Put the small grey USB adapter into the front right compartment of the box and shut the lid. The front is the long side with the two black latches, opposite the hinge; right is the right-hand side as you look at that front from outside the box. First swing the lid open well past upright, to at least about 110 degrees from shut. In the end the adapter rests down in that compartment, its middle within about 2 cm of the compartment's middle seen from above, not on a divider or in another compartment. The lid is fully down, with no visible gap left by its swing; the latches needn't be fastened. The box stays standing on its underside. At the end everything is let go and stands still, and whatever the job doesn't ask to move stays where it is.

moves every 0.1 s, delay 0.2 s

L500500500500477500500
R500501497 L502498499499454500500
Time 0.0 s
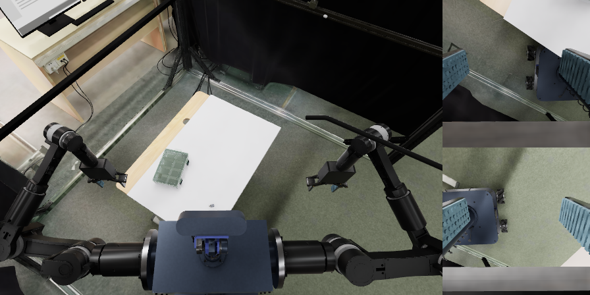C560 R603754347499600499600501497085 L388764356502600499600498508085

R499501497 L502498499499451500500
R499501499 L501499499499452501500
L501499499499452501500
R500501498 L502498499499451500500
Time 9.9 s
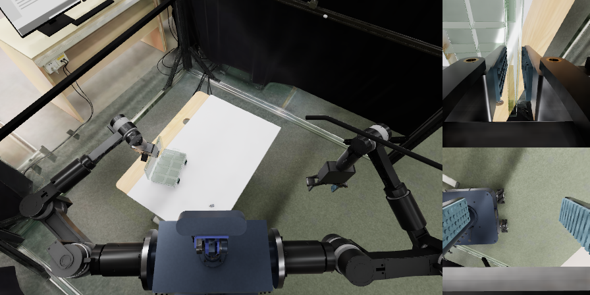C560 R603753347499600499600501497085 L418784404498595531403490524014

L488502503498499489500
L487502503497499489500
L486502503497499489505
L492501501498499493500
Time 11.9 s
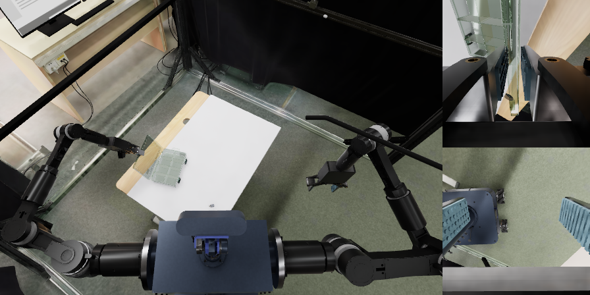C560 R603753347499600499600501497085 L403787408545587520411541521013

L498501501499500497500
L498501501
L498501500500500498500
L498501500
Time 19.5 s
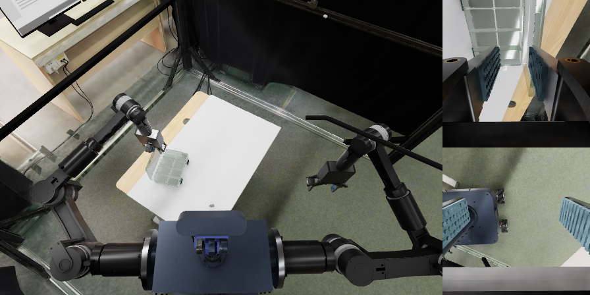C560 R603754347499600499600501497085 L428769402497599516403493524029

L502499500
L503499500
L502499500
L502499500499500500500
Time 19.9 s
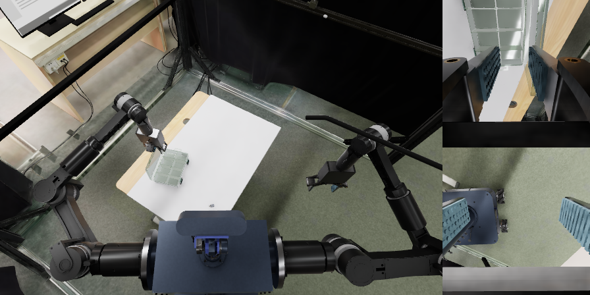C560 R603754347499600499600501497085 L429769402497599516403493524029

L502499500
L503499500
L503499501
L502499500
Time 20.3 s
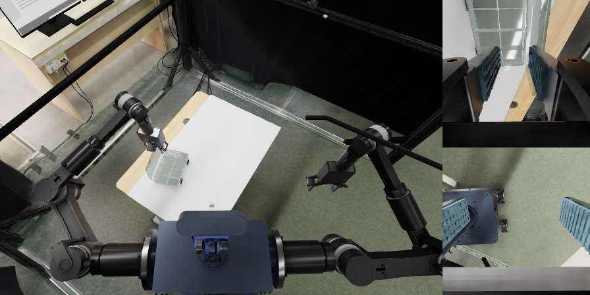C560 R603754347499600499600501497085 L430768402497599515403494524029

hold
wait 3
L508508497498504501500
L528528487497515504500
L554552471495529506500
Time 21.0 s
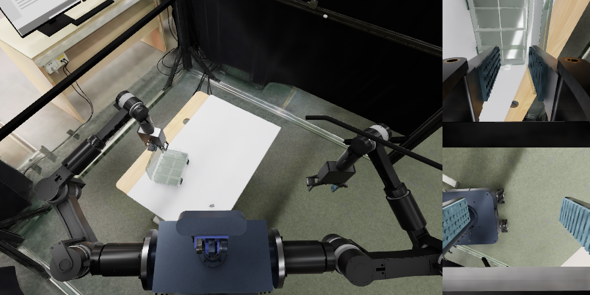C560 R603754347499600499600501497085 L433771401496599513405492530029

L576568452493540506500
L588573433492546504500
L590567419492547501500
L582554415493543499500
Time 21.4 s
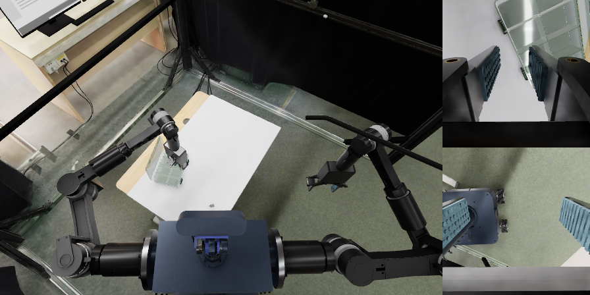C560 R603754347499600499600501497085 L461796383495600506434492575029

L565537424495534497500
L540519450497521497500
L515507481498508499500
L502502497
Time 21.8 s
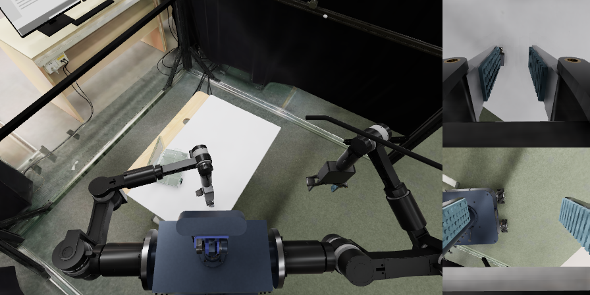C560 R603754347499600499600501497085 L490813352500600500480500598029

L500500500
hold
hold
L501507500
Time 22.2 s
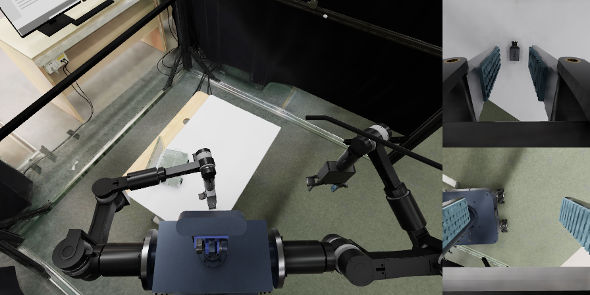C560 R603754347499600499600501497085 L490814352500600499481501598029

L503520501
L503521500500501500500
L501510499
L500502499
hold
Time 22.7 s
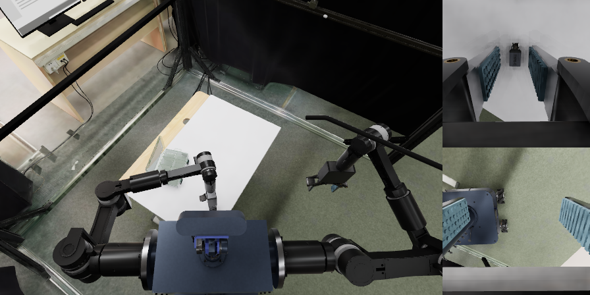C560 R603754347499600499600501497085 L491820352500600499481501598029

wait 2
L500501501
L500502500
hold
L500502500
L500502501
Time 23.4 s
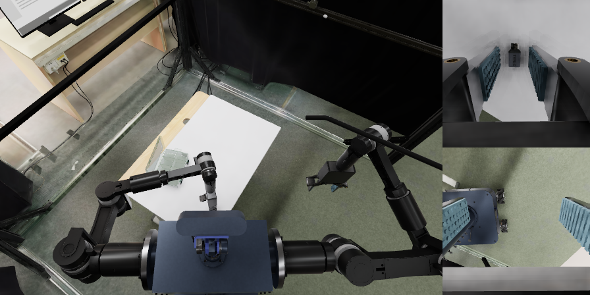C560 R603754347499600499600501497085 L491820352500600499482501598029

L500502500
hold
L500502500
L500502501
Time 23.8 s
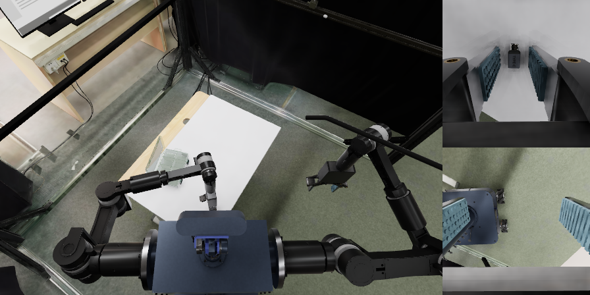C560 R603754347499600499600501497085 L491821352500600499481501598029

L500502500
hold
L500502500
hold
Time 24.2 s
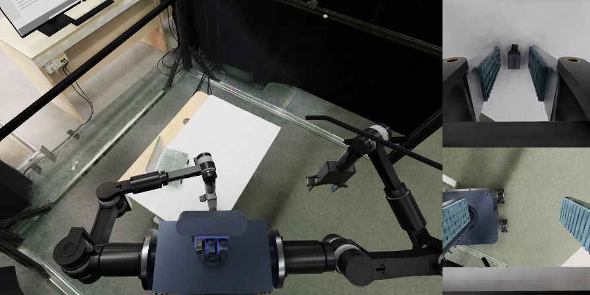C560 R603754347499600499600501497085 L491821352500600499481501598029

L500501500
L500502500
L500502500
L500500500
hold
L500499500
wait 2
L500499500500500500478
L500498500500500500478
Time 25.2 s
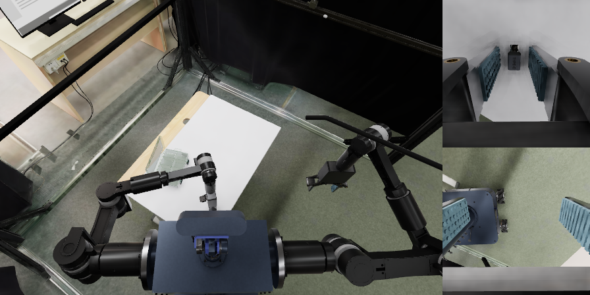C560 R603754347499600499600501497085 L491822352500600499482501598029

L500498500500500500487
hold
L500488500
L500475500
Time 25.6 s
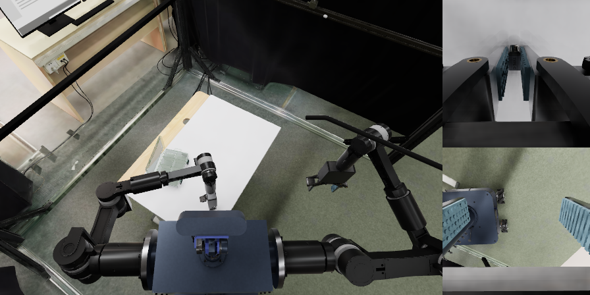C560 R603754347499600499600501497085 L491821352500600499482501598012

L498470503500500500505
L496470506
L494471510
L492472513
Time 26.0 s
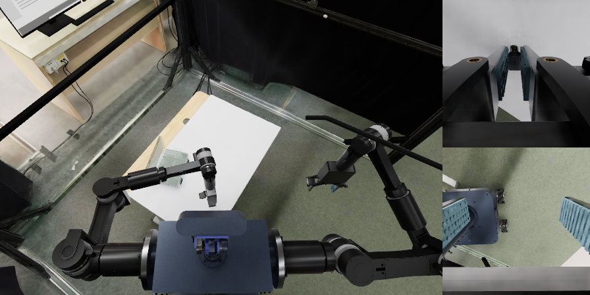C560 R603754347499600499600501497085 L490808355500600500481500598012

L495484508
L499496502
hold
hold
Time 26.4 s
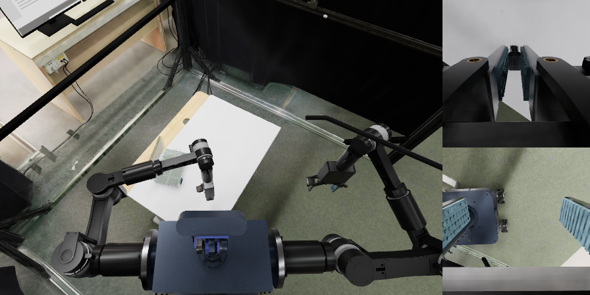C560 R603754347499600499600501497085 L488802357500600500481500598012

L498501508501496500500
L491501527502486498500
L482501549503474496500
L470502569505465495500
L457502579505459495500
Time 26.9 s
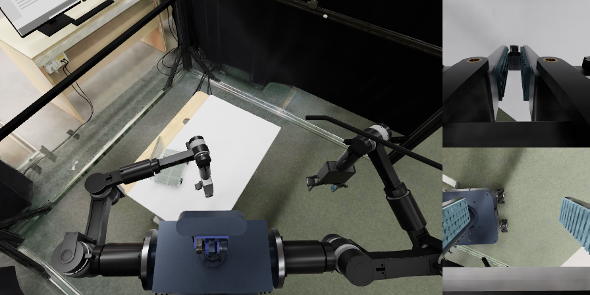C560 R603754347499600499600501497085 L484803368503600502461499592012

L446502581505457494500
L440501577506458494500
L440500566506463495500
L449500548504472496500
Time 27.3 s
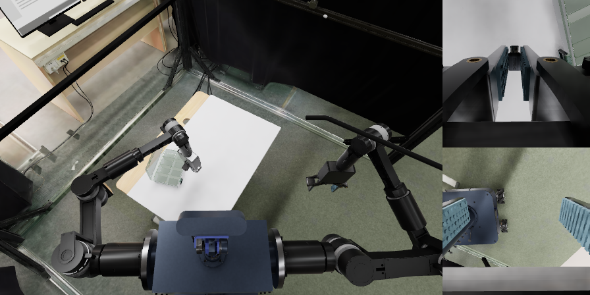C560 R603754347499600499600501497085 L459803405506599516410499543012

L467500529502483498500
L488500511501494499500
hold
hold
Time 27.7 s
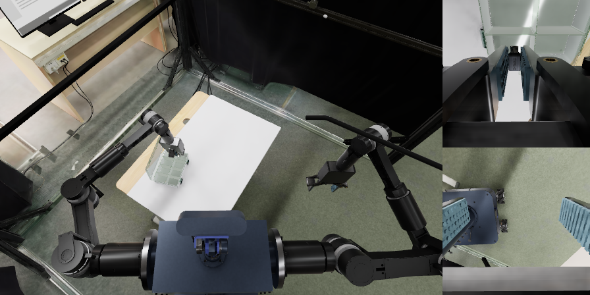C560 R603754347499600499600501497085 L447803416504598520403500523012

hold
hold
L501505501
L503511503500499500500
L504512503
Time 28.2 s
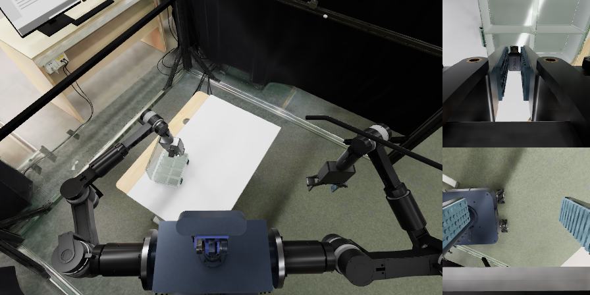C560 R603754347499600499600501497085 L447805416505598520403500523012

L504511503
L503510503500499500500
L502506501
L501506500
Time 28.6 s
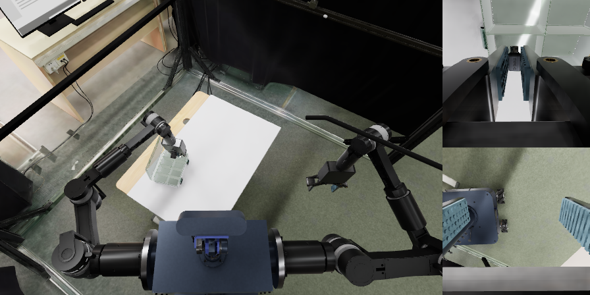C560 R603754347499600499600501497085 L449809417505598520402500522012

L500508501
L500507501
L500507500
L500506500
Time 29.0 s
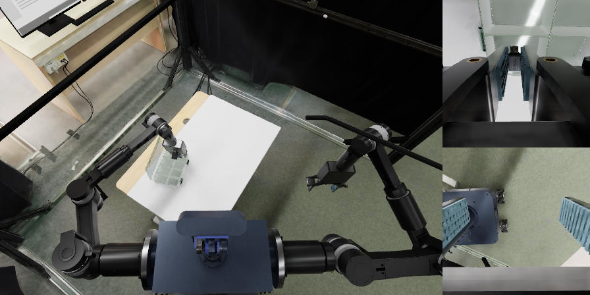C560 R603754347499600499600501497085 L449812417505598520402500521012

L500506500
L500505500
L500504501
L500503501
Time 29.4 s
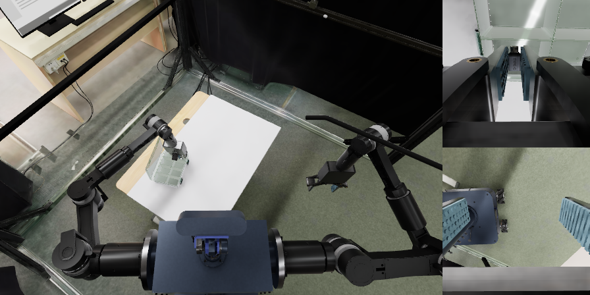C560 R603754347499600499600501497085 L449814417505598520402500521012

L501504500
L500504500
L500503500
L500503500
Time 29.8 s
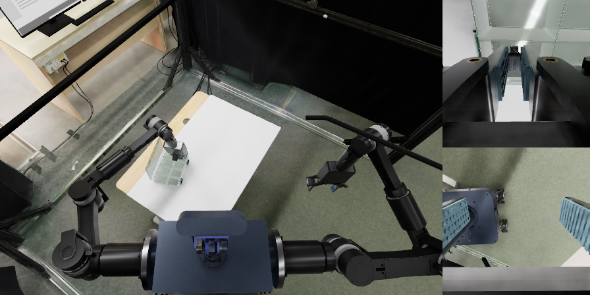C560 R603754347499600499600501497085 L449816417505598520402500521012

L500503501
L500502501
L500502500
L500502500
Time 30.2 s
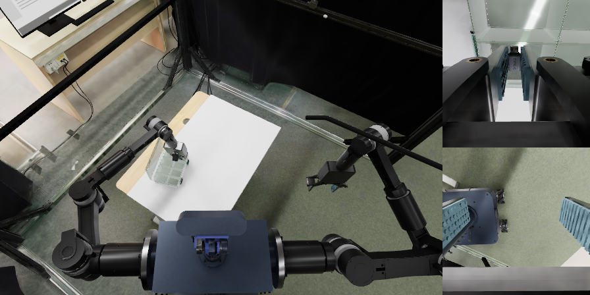C560 R603754347499600499600501497085 L449817418505598520402500521012

L500502500
L500503500
L500503500
L500502500
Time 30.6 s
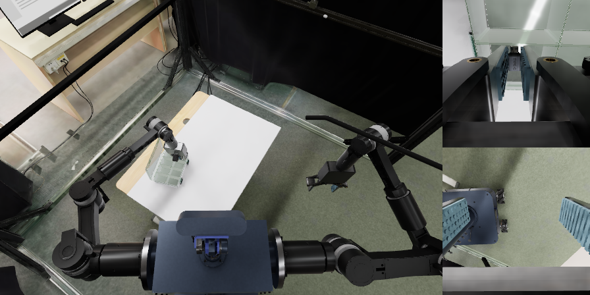C560 R603754347499600499600501497085 L449818418505598520402500521012

L500502501
L501502500
L500502500
L500501500500500500516
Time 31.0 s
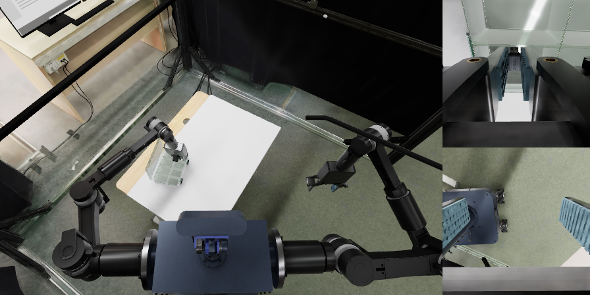C560 R603754347499600499600501497085 L449819418505598520402500521012

L500500500500500500516
L500500500500500500512
hold
hold
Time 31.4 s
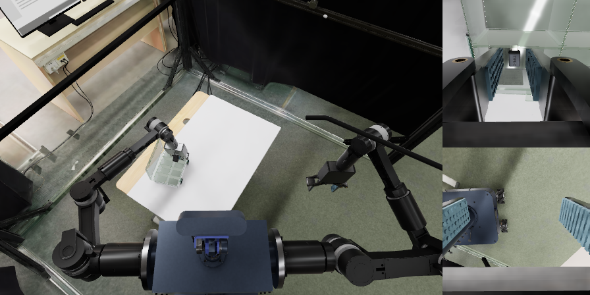C560 R603754347499600499600501497085 L449819418505598520402500521025

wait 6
L499479496
L498459492
L498454495
L498456498501500501500
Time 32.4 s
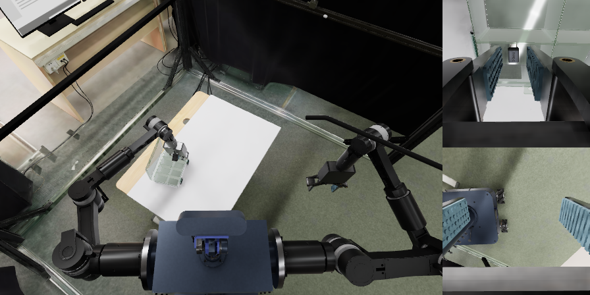C560 R603754347499600499600501497085 L449809416504598520402500521025

L496456499502500501500
L495456498
L490457495502501500505
L486459492503501500505
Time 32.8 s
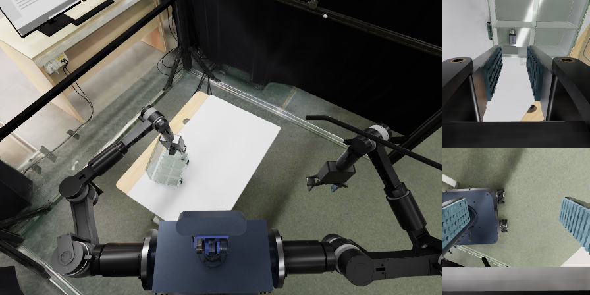C560 R603754347499600499600501497085 L447790415504597522402499521025

L477466490503500500506
L470472488503500500500
L475484491
L483494495
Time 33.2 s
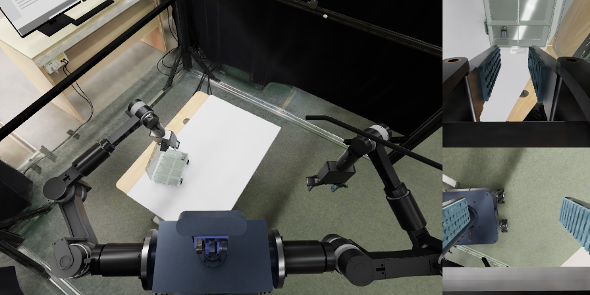C560 R603754347499600499600501497085 L438777411504597526403498522030

L487498496
L487499496501500500500
L487499497
L488498497
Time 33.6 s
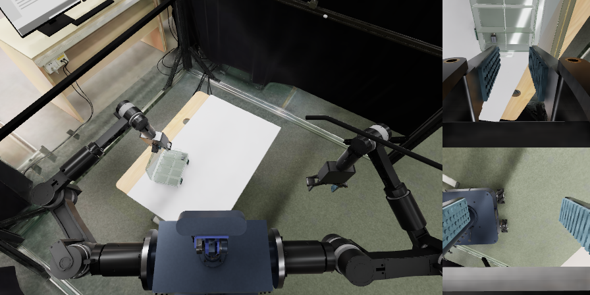C560 R603754347499600499600501497085 L432775408504596526402498522030

L491498497
L492500498501500500500
L492501499
L492501499
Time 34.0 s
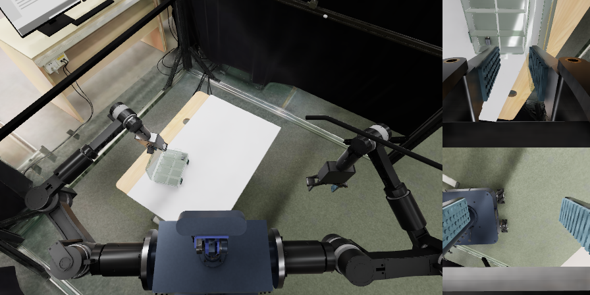C560 R603754347499600499600501497085 L428775407504596527402498522030

L493501499
L493500498
L494500499
L495501499501500501500
